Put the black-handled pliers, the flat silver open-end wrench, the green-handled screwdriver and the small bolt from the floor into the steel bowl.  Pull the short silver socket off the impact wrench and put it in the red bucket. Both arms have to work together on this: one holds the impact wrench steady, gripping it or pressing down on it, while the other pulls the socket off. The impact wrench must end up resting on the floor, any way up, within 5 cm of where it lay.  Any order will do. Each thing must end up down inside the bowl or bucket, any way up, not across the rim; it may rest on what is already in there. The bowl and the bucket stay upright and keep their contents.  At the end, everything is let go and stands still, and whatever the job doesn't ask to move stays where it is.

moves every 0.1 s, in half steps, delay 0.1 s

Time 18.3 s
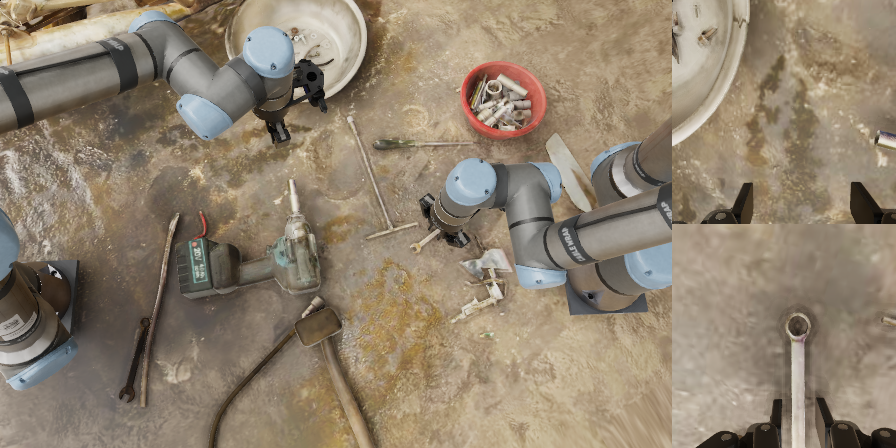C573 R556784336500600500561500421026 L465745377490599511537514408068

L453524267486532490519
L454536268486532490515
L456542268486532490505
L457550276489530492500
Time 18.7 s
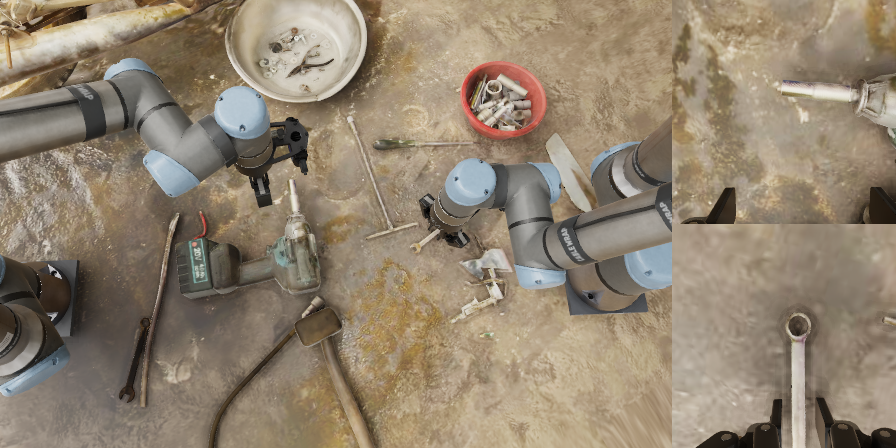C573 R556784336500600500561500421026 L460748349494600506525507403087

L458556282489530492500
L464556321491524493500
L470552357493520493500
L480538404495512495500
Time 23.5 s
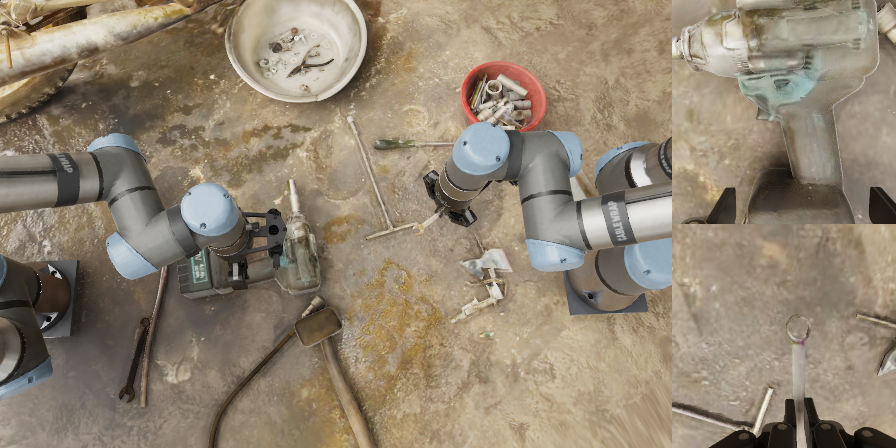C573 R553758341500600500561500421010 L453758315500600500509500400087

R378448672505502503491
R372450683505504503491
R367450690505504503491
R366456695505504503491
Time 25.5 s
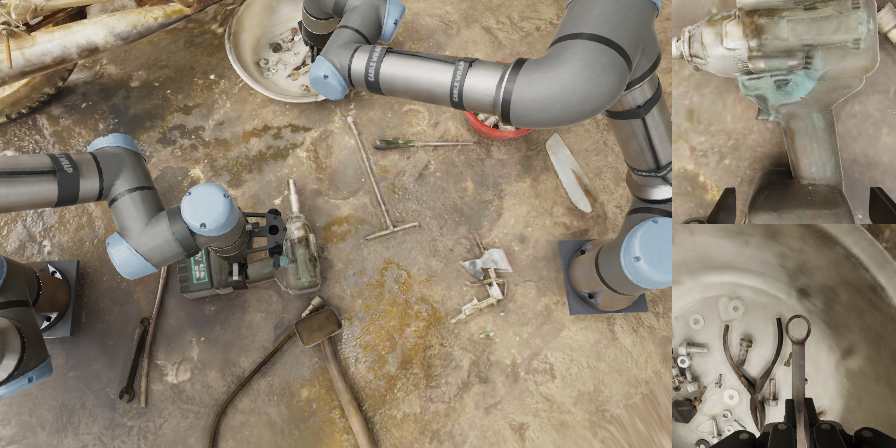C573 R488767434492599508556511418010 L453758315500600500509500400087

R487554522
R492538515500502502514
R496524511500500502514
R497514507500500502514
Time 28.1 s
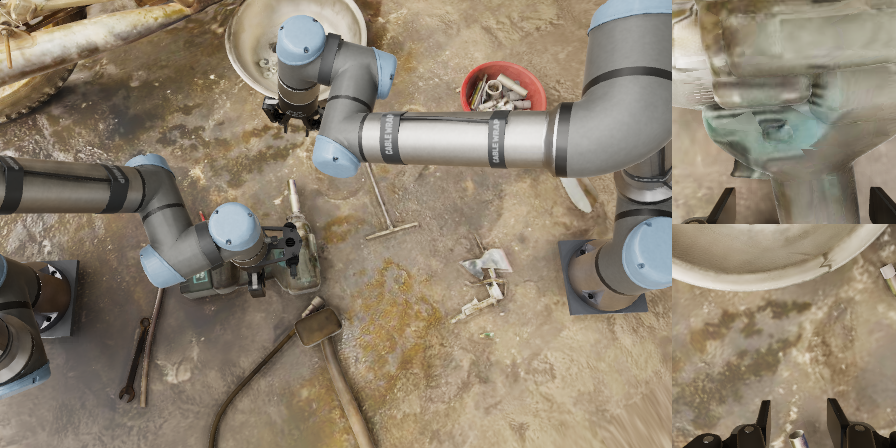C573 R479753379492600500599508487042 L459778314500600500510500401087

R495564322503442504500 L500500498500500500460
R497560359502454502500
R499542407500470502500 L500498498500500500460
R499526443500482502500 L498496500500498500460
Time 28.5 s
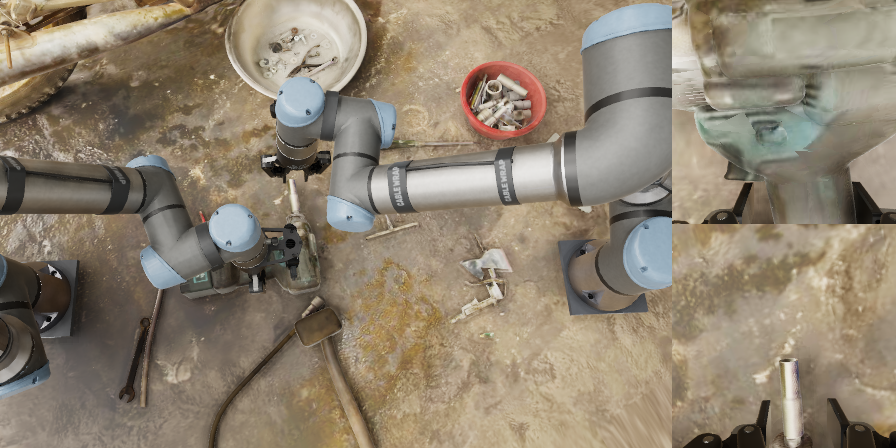C573 R478760357491600499599509513042 L459779313500600500510500401066

R499514470500490500500 L498496500500498500460
R499508484 L498496500500498500460
R501504492 L498496500
R501504494 L498496500
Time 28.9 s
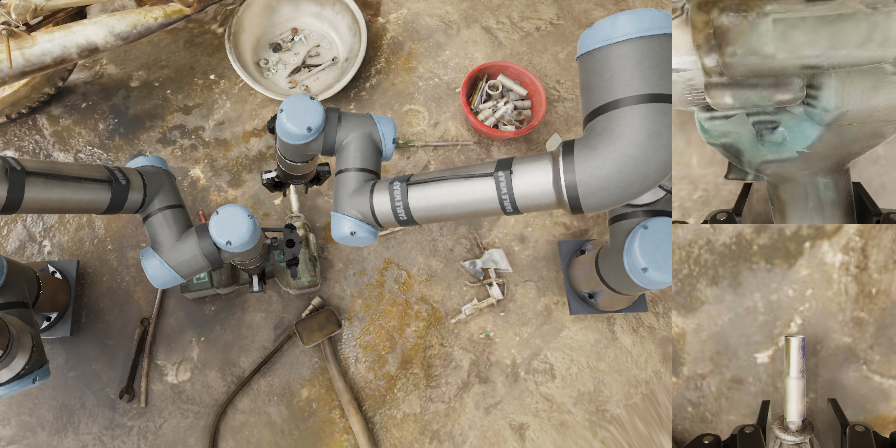C573 R477763352490600498598510518042 L459779313500600500511500401066

R501502496 L498496500
L498496500
hold
hold
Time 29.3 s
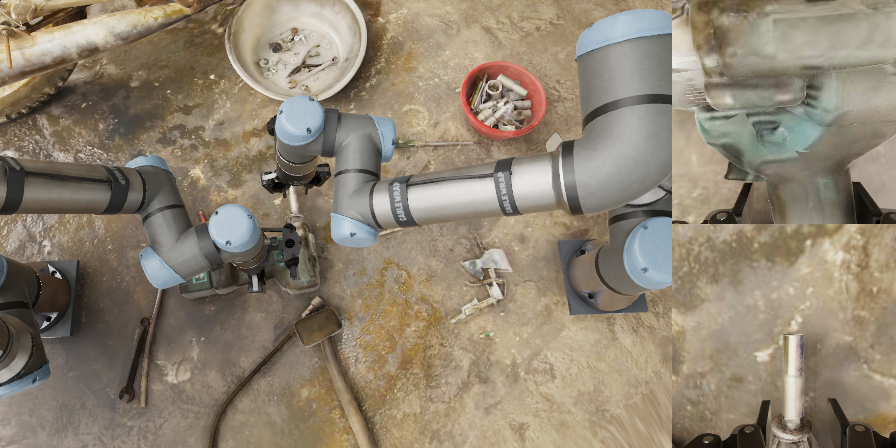C573 R477763352491600498598510519042 L458779313500600500511500401066

L502496502
L504498501
L504498501
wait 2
R492504515
R487508531
R482524537
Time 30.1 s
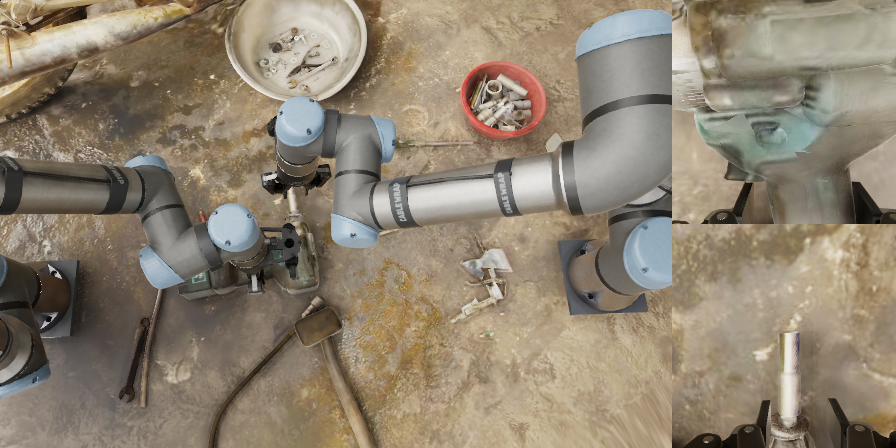C573 R477763352491600498598509519042 L458778313500600500511500401066

R478540540
R481556532
R484566523
R486564514
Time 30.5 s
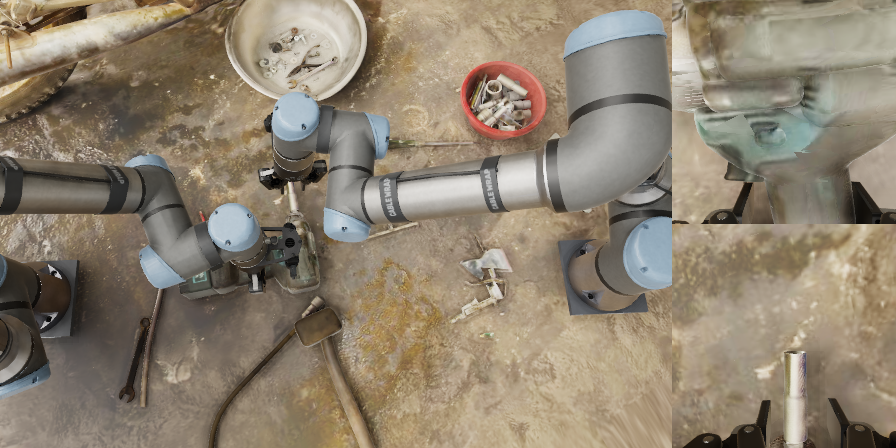C573 R475768356491600498598509519042 L459778314500600500511500401066

R489560510
R493550505
R495542505
R496530503
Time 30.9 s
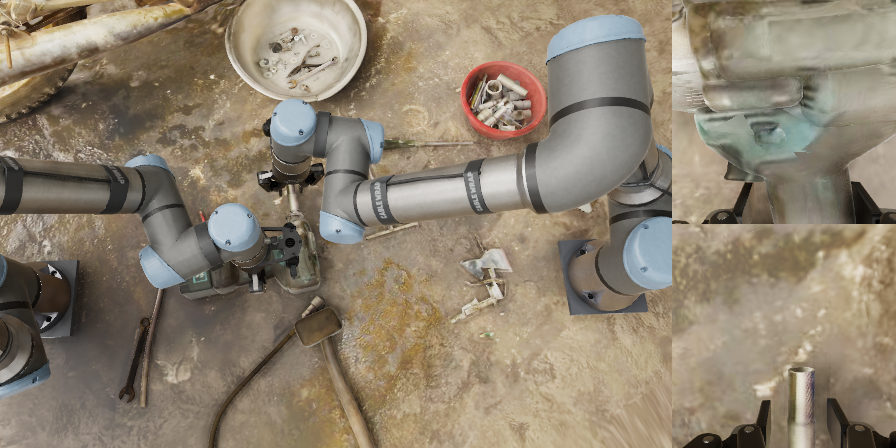C573 R474775357491600498598509519042 L459778314501600500511500401065

R498520502
R498512502
R500506502
R500504502500502502460
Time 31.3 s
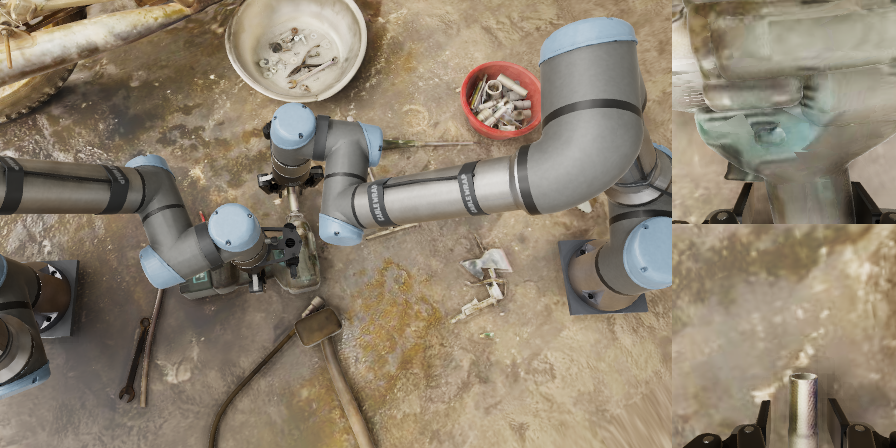C573 R474777357491600498598509519042 L459778314501600500511500401065

R500504502500502502460
R500502502500500500460
hold
R498500502500500500469
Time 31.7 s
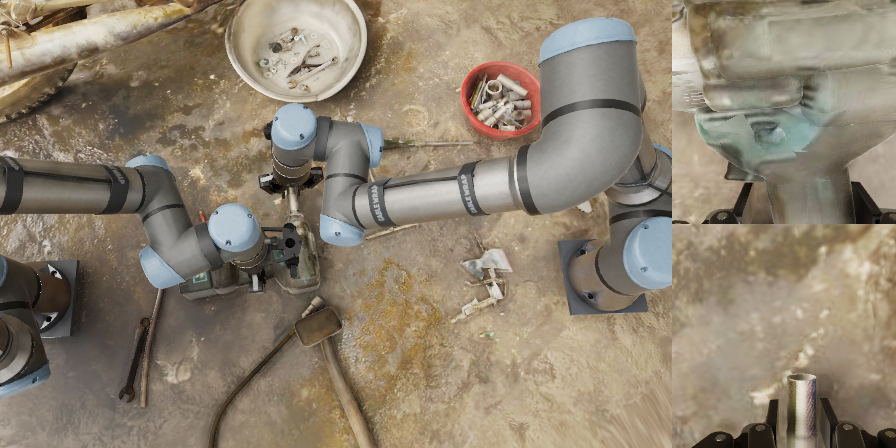C573 R474778357490600498598510519026 L459778313500600500511500401065

R498500502500500500480
R498500511500500500480
R497500517500500500480
R496500523
R495500529
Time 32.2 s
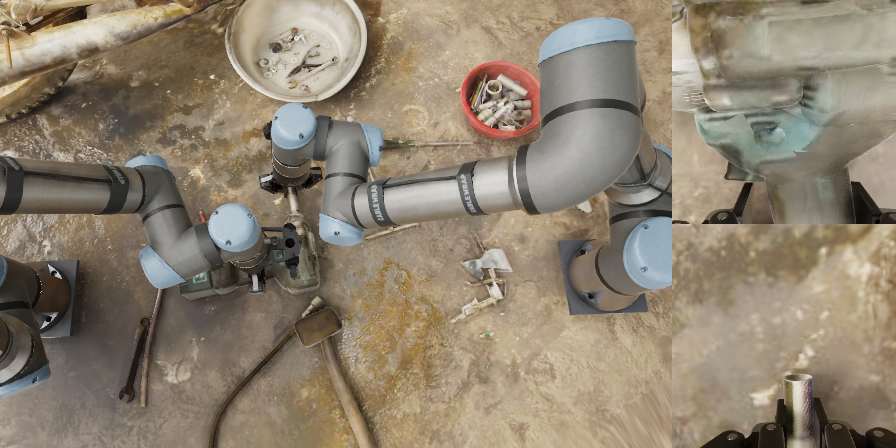C573 R474778357491600498598510519021 L459778313500600500511500401065

R494500536
R492500538
R492490540
R492480538
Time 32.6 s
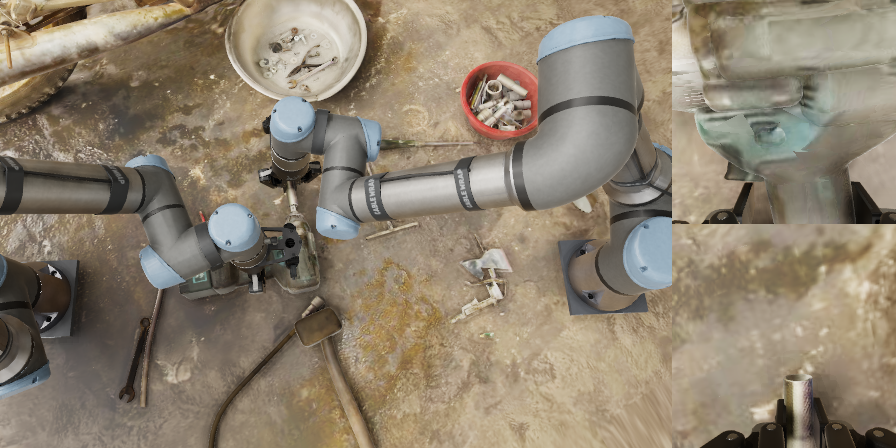C573 R473778361491600498598510519021 L459778313500600500511500401065

R493444530
R494410523
R496394513
R497384507
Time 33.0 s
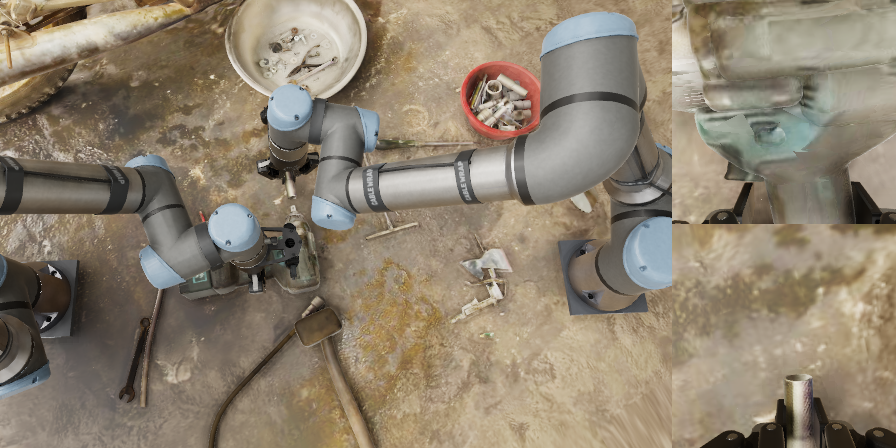C573 R472773364491600498598509519021 L459778313500600500511500401065

R499412504
R498438502
R498462502
R498478502
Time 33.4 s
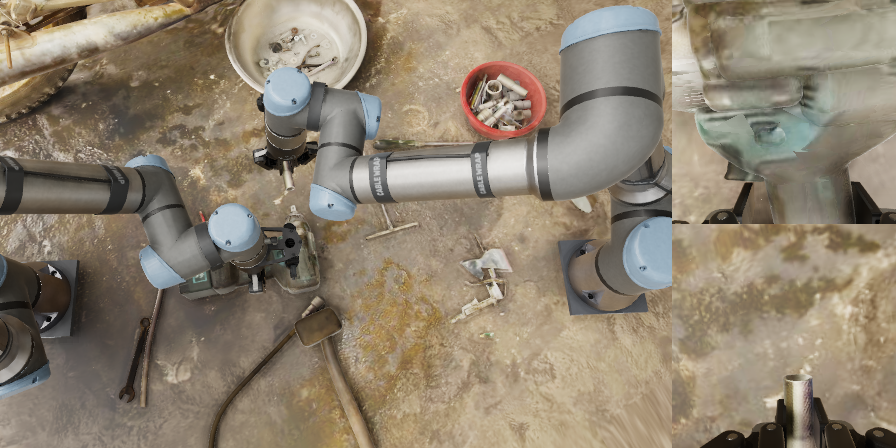C573 R472763365491600498598509519021 L459778313500600500511500401065

R498486502
R498492502
R498494502
R498496502
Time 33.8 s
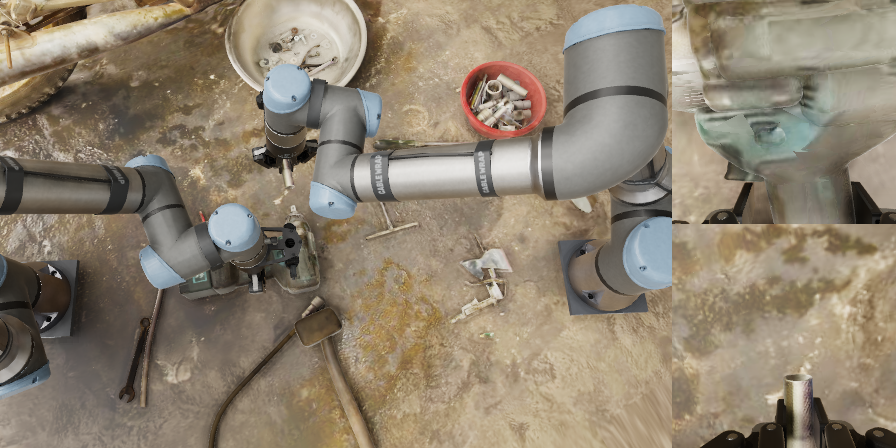C573 R472761365491600498598509519021 L459778313500600500511500401065

hold
hold
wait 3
R526498512500494500490 L500500500500500500522
R554494521502488500490 L500500500500500500522
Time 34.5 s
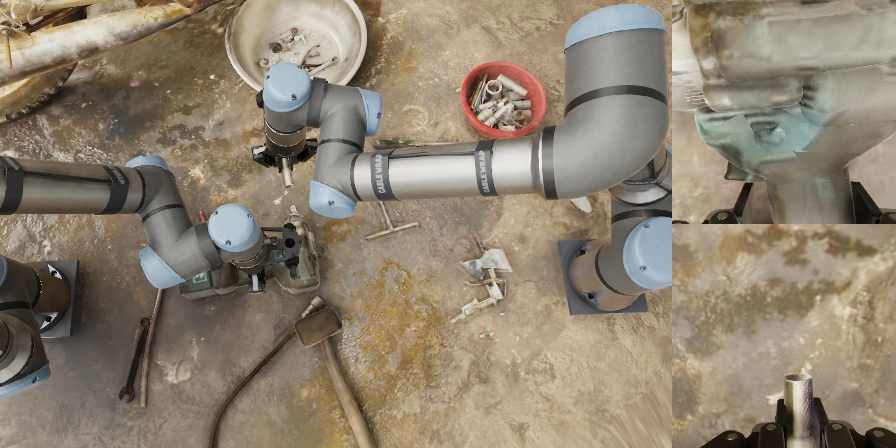C573 R472760365491600498598510519021 L459778313500600500511500401065

R604488542502476498490 L500500500500500500522
R645482557504468497490 L500500500500500500522
R678478570504460497490 L500500500500500500522
R699476577504454497490 L498500500500500502508
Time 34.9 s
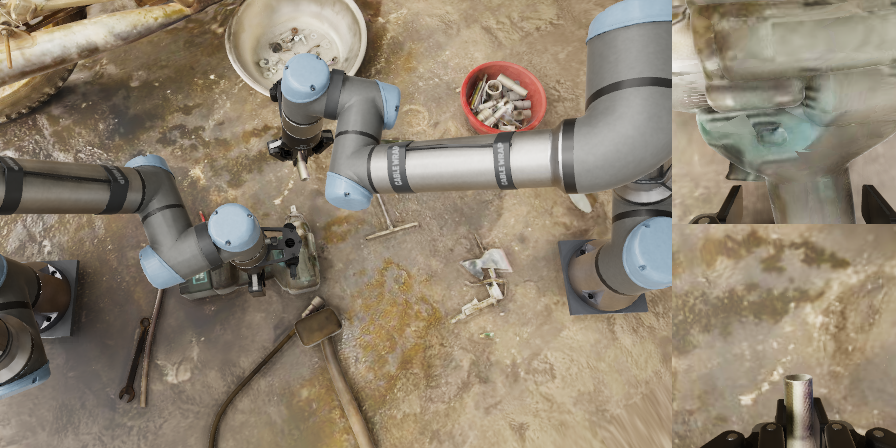C573 R482759369491600498596509527021 L459778313500600500511500401083

R712476580503452495490 L498482500
R716478582503450495490 L498464500
R721482583505450495490 L496430501
R721484583505450495490 L494404499
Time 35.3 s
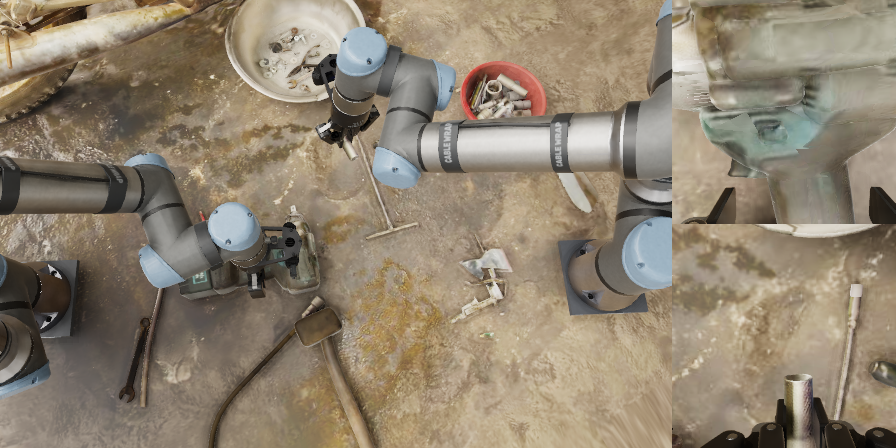C573 R507755379493600498589507545021 L459776314500600500511500401087

R721490583503450495490 L483372497
R723494583503448495490 L473350494
R723502583503448495490 L458354493
R723508583503448495490 L446364493
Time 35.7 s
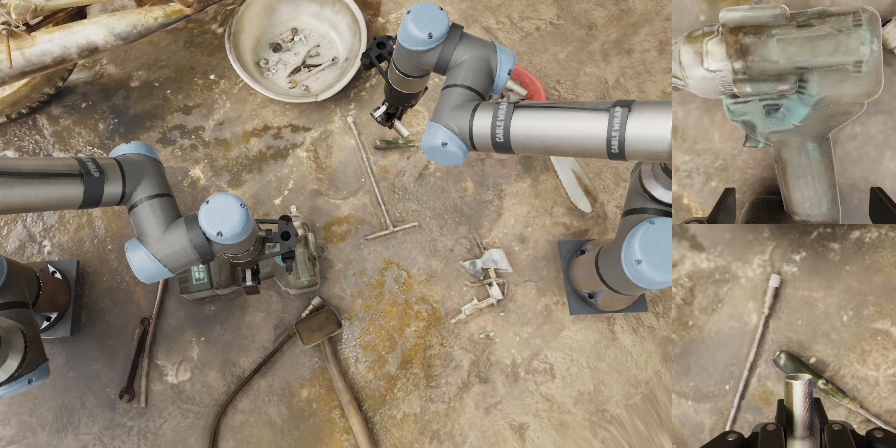C573 R533754390495600499577505563021 L457762313500600500511500401087

R716516580503450495490 L436394490
R705522577503452495490 L430420491
R686528569503456495490 L444450493
R671532563501460496490 L459472495
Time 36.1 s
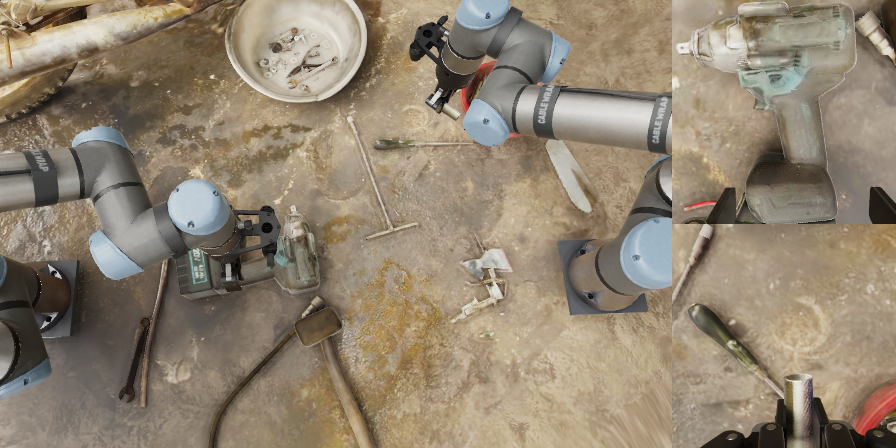C573 R559755400497600499563503578021 L450748312500600500511500401087

R651536554501464496490 L475488496
R636540550501468496490 L486496498
R621544543501470496490 L492500499
R610548541502474498490 L494500501
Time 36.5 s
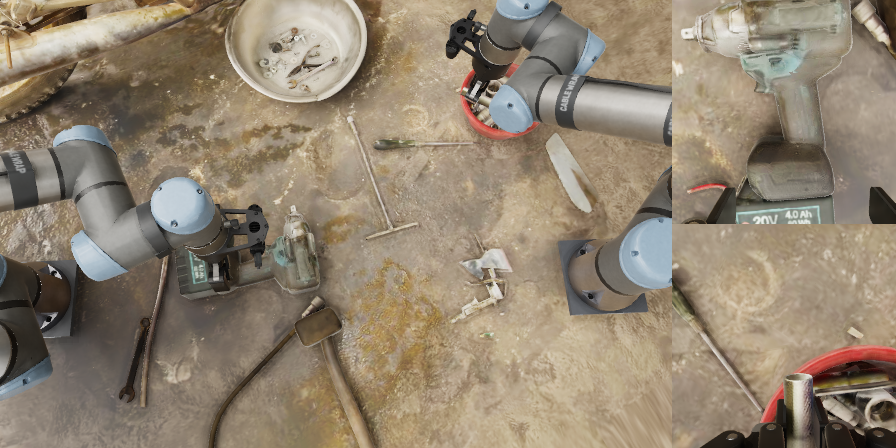C573 R577759407498600500550501587021 L447746312500600500511500401087

R593550533502478498490
R578550528500482498490
R558546519500486498490
R541544514500490498490
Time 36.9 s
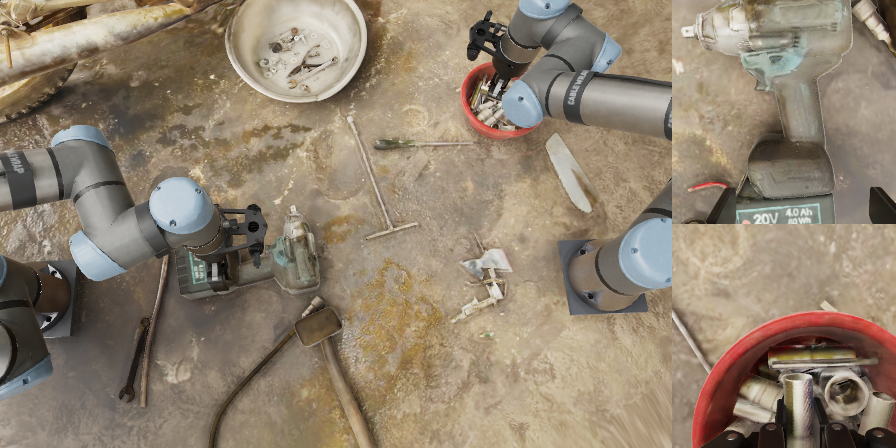C573 R589764412499600500541500591021 L446745312500600500511500401087

R528534508500494498514
R517526503500496498513
R510516500500498498513
R506510499500498498513
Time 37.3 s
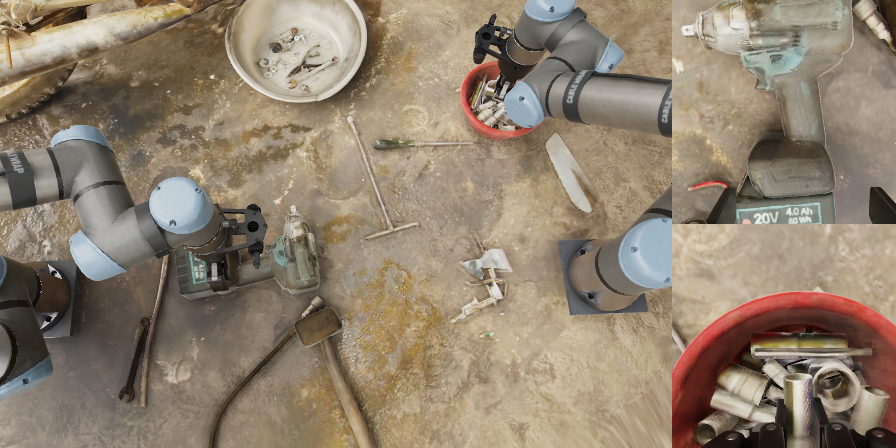C573 R592768413499600500538500592021 L446746312500600500511500401087

R504508499500498498512
R504506499
R504506497
R502504498
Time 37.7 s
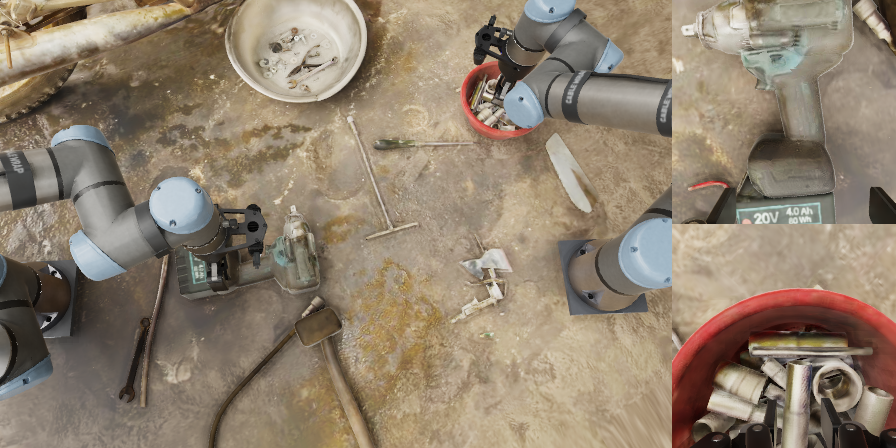C573 R593768413500600500538500593034 L446746312500600500511500401087

R502504498
R502504498
R502504498
R502504498
R502504498
R502504498
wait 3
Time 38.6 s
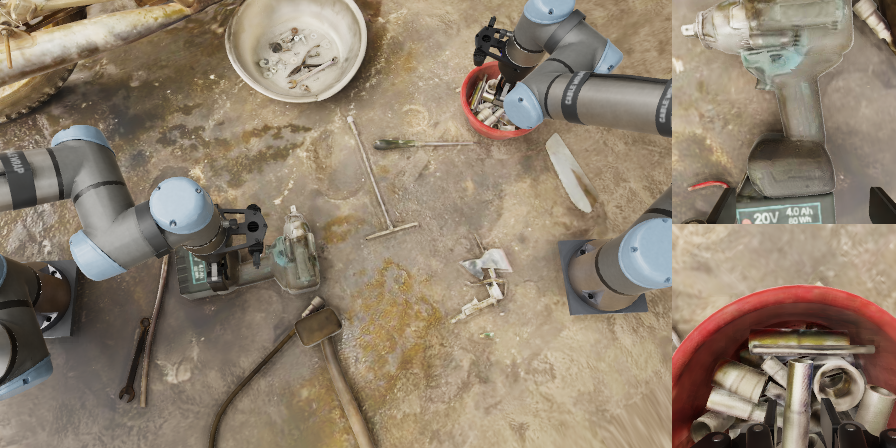C573 R593769413500600500537500593034 L446746312500600500511500401087

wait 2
R489484498
R481472493500496502500
R463460486500492500500
R448452480500488502500
R430452471500484500500
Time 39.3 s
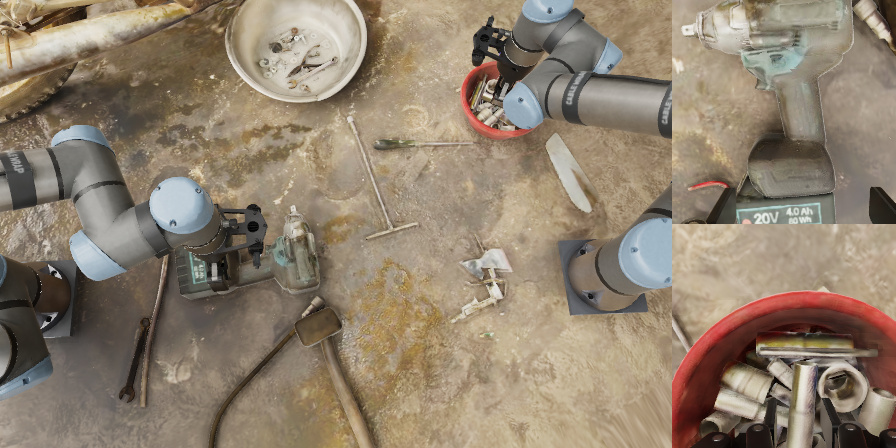C573 R591767412500600500536500593034 L446746312500600500511500401087

R417454465500482500500
R406462459500478500512
R397466456500478500512
R391476451500474500512
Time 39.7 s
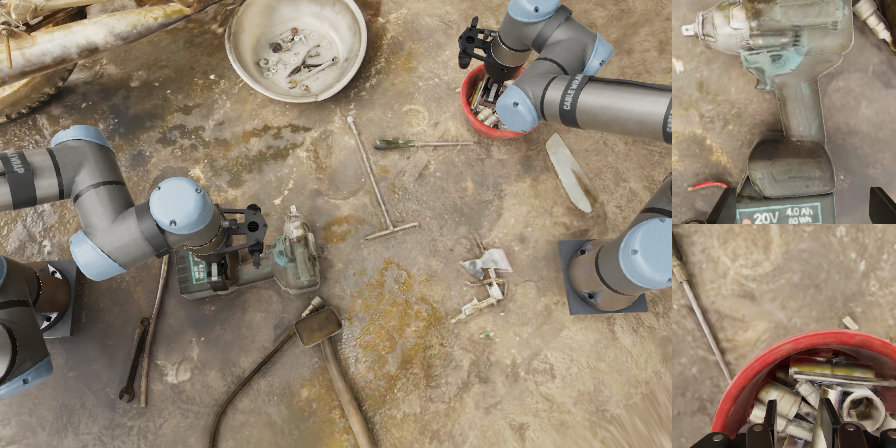C573 R582762408501600500529500596034 L446746312500600500511500401087

R384482448500474500512
R367494441500470502505
R351506433500466500500
R338524426500462500500
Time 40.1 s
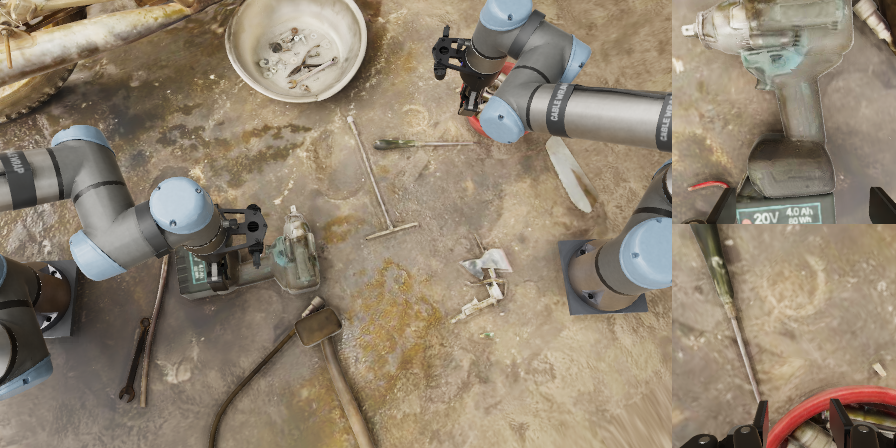C573 R568760402500600500518500598046 L446746312500600500511500401087

R327540421500460500500
R353548431500466502500
R381552445500472502500
R421540462500482502500
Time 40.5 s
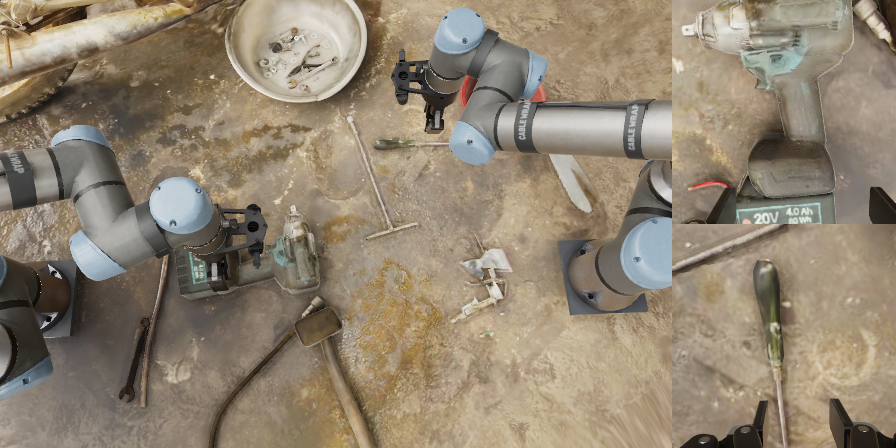C573 R549764393500600500502500600046 L446746312500600500511500401087

R454528477500490500500
R474514488
R487506494
R494502499
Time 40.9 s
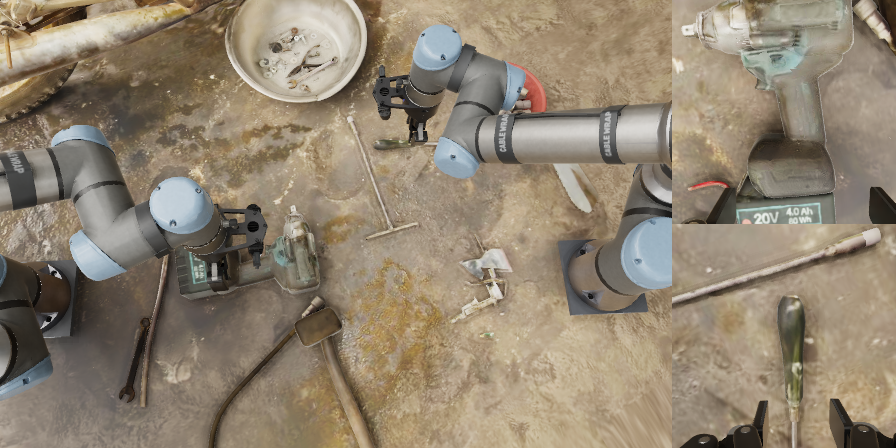C573 R542768390500600500497500600046 L446746312500600500511500401087

R496500501
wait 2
R486504500500498500500
R473510498
R469528497500496500500
R469546497
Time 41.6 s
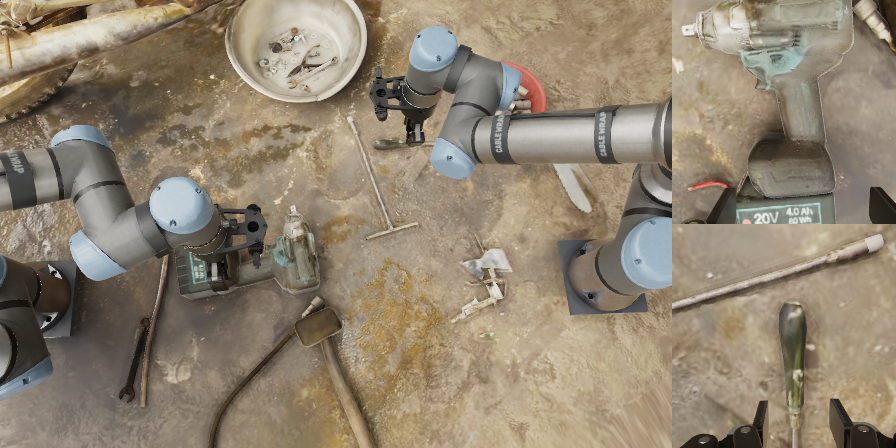C573 R540769389500600500496500600046 L446746312500600500511500401087

R475560498
R484566499
R490564500
R498560498
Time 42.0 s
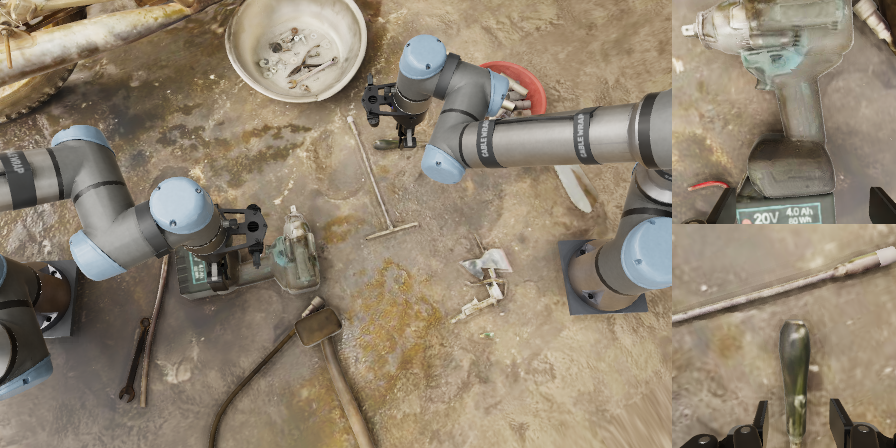C573 R537775389500600500495500600046 L446746312500600500511500401087

R500550498
R502540500
R502528500
R502518500
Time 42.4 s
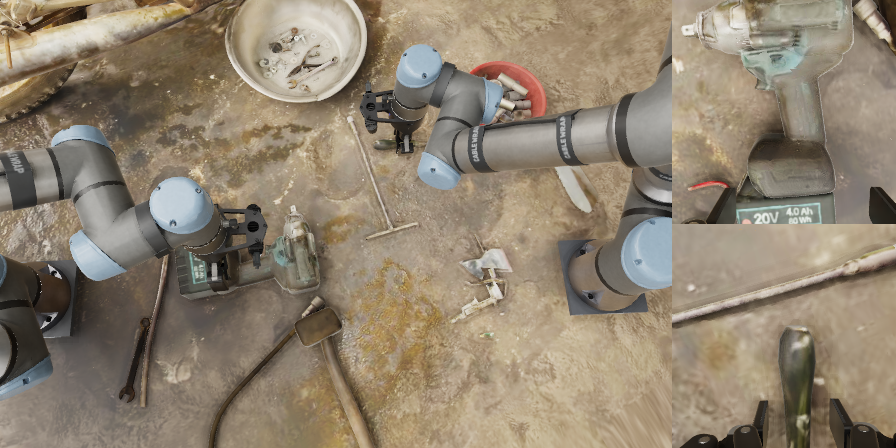C573 R537781389500600500495500600046 L446746312500600500511500401087

R502512500
R502506500
R502504500500498500460
R502502500500498500460
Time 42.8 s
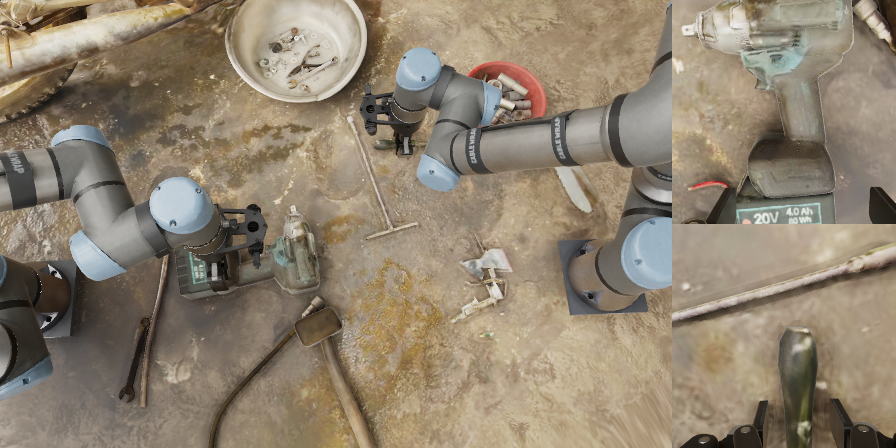C573 R537783389500600500495500600046 L446746312500600500511500401087

R500500500500498500460
hold
R500500500500500500465
R500498500500500500480
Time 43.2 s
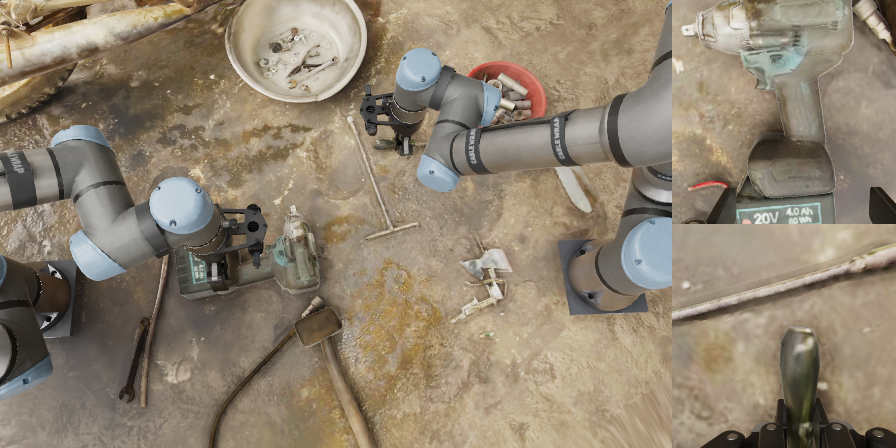C573 R537783389500600500494500600020 L446746312500600500511500401087

R500484500500500500480
R500470500500500500480
R500446500
R498424500
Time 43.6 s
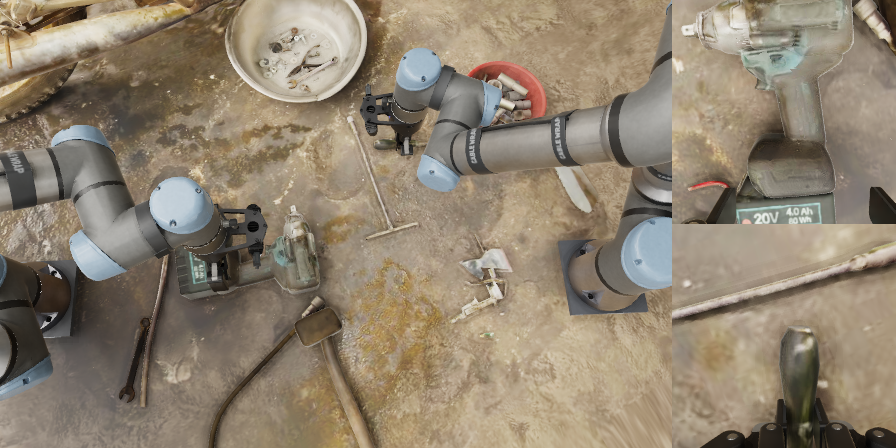C573 R537782389501600500494500600020 L446746312500600500511500401087

R500396500
R500372500
R500370500
R500374500
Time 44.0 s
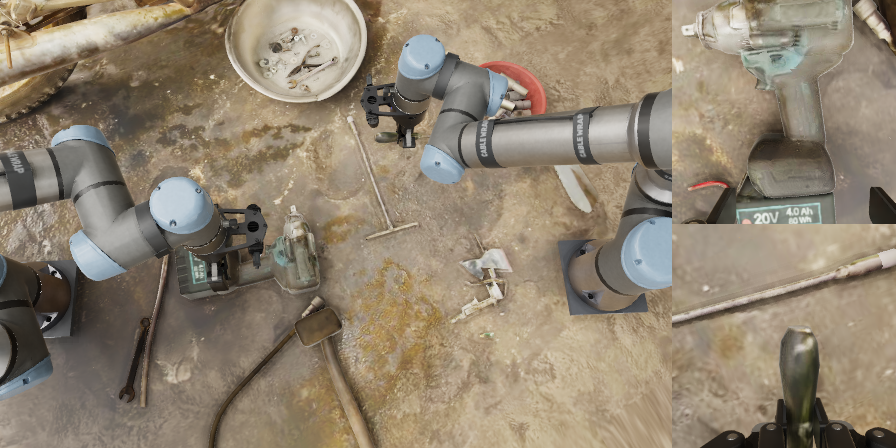C573 R537772389501600500494500600020 L446746312500600500511500401087

R500406500
R500436500
R500462500
R500478500
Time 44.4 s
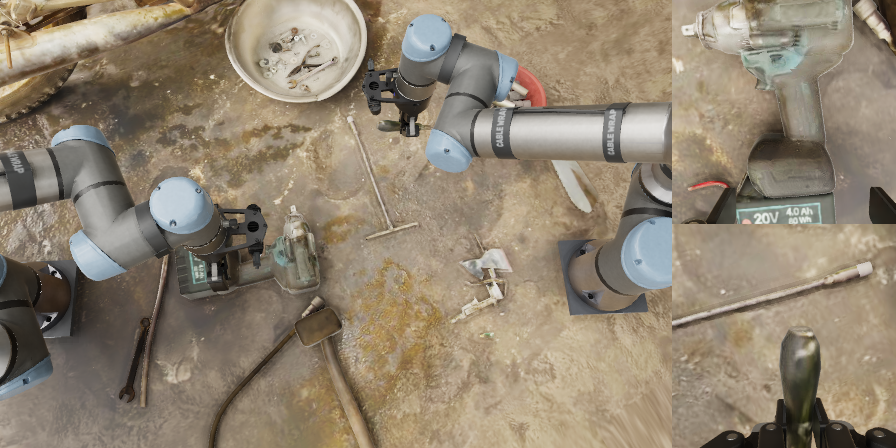C573 R537760389501600500494500600021 L446746312500600500511500401087

R500490500
hold
hold
R498506500
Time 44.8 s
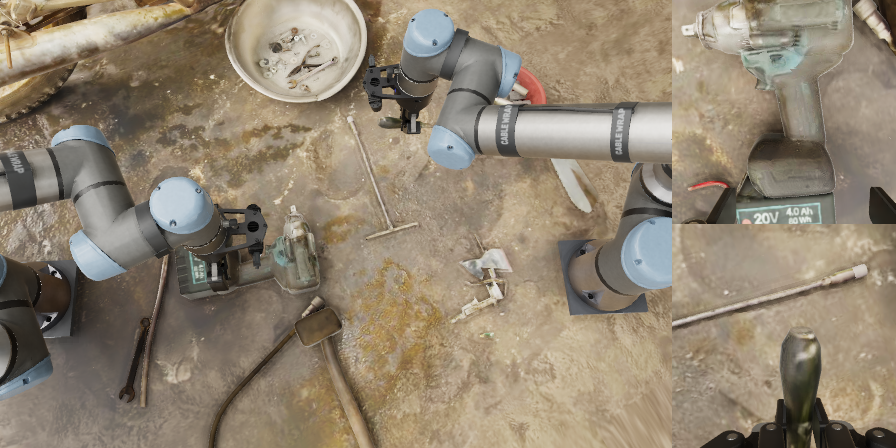C573 R537757389500600500494500600021 L446746312500600500511500401087

R498506500
R498508500
R498508500
R500508500
R500508500
R500508500
R500508500
R476498516502496500490
R453488532504492499490
R414474557508484499490
R383462578510478498490
R352458599514470498490
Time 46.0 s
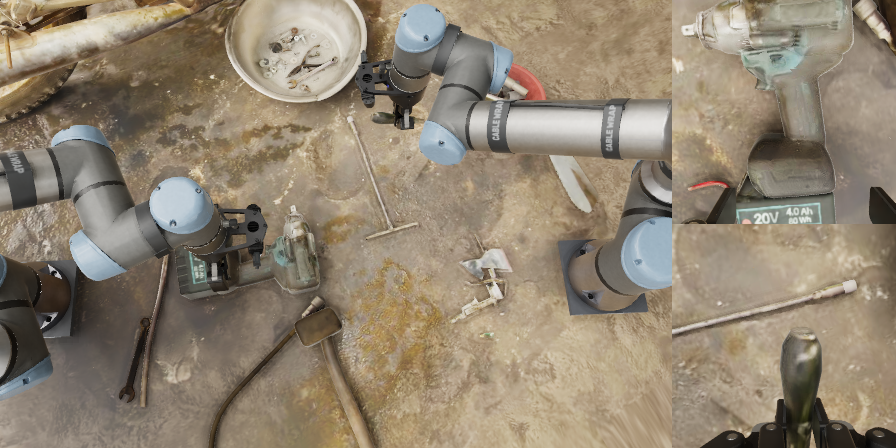C573 R531756392500600502491498600021 L446746312500600500511500401087

R331458615516466497490
R323468620517466495490
R322480623517466495490
R328496622515466495490
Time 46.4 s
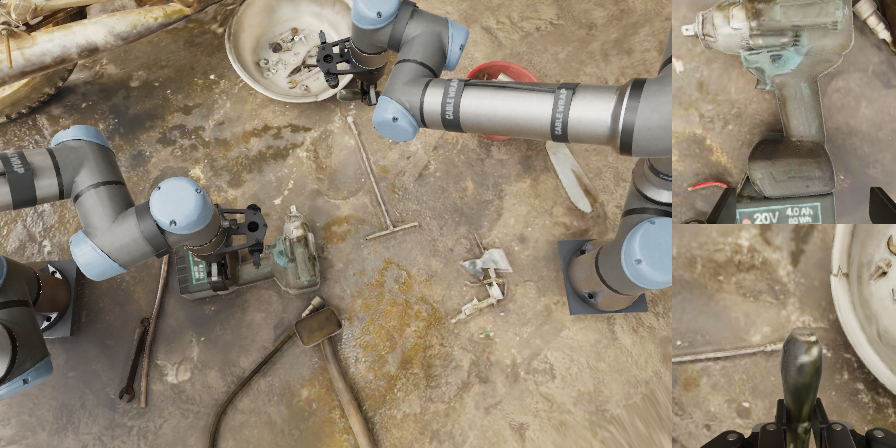C573 R512750405500600508478492597021 L446746312500600500511500401087

R331510619515468495490
R337528616513468496490
R341542616514470498490
R354554607512472498490
